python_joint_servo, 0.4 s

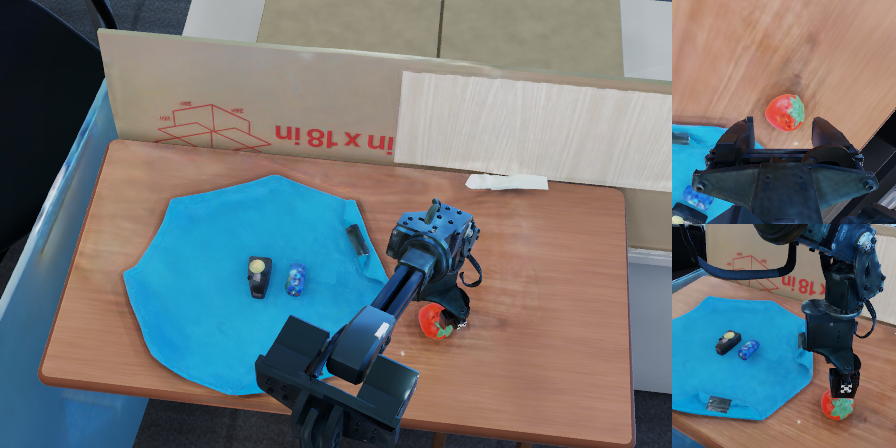R joints -20 2 28 0 58 -141, 263 -99 71, 1 -2 -100, -86 -51 0, 49. Camera -196 -40 965, 52 6 -85, 12 -99 0
arm.servo_j([-0.341, 0.037, 0.492, -0.005, 1.020, -2.462])
arm.gripper.move(0.049)

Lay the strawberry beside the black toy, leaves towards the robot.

arm.servo_j([-0.367, 0.043, 0.509, -0.001, 0.985, -2.431])
arm.gripper.move(0.050)
